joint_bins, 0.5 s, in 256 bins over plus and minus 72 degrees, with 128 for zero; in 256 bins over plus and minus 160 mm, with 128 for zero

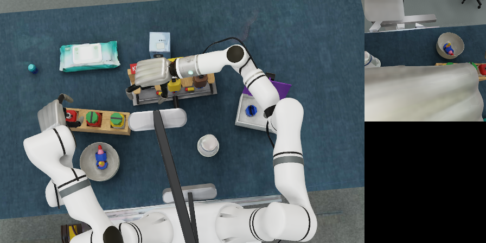R joints 78 -96 59 -32 157 60 105, 393 95 247, -67 26 -70, 23 96 13, 75, tips -22 82 134, -31 149 145, -32 81 87, -42 81 67, -56 83 54. L joints -78 -77 48 -122 14 96 -34, 396 325 181, 33 -58 -74, 91 42 8, 54, tips -2 88 128, 12 138 147, 18 80 84, 35 78 77, 50 82 63. Camera 63 27 1569, 18 -2 -98, -11 -99 0

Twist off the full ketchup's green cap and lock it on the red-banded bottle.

128 128 128 128 128 128 128 198 128 128 128 128 128 128 128 128 128 128 128 128 128 128 128 128 128 149 146 163 124 126 148 128 128 128 128 128 128 128 128 128 128 128 128 128 128 128
